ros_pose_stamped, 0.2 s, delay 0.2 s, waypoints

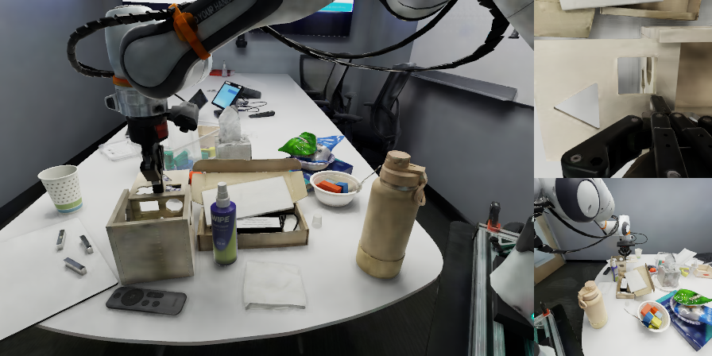R 703 243 141, 0 -1 -100, -72 70 0, 0. Camera 189 562 449, 51 -74 -45, -82 -58 2
pose: {position: {x: 0.7027, y: 0.2429, z: 0.1413}, orientation: {x: 0.389, y: -0.921, z: 0.003, w: 0.002}}
gripper: {position: 0.0001}

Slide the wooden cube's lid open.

pose: {position: {x: 0.7055, y: 0.2412, z: 0.1313}, orientation: {x: 0.399, y: -0.917, z: 0.004, w: 0.002}}
gripper: {position: 0.0000}
